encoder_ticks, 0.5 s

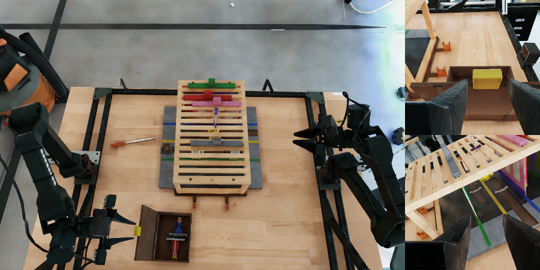R joints -75 19 29 -56 -57 -21, 72 -291 214, 18 91 -37, 90 -30 -31, 30. L joints -69 76 41 -18 -57 -48, -222 226 182, -2 -90 -43, -100 3 0, 36. Camera -297 12 1047, 41 1 -91, 2 -100 0
1199,2261,2374,1407,1394,1811,30,1268,2909,2516,1844,1397,1506,36

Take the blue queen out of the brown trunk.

1199,2261,2374,1407,1394,1811,30,1240,2904,2531,1787,1378,1462,36
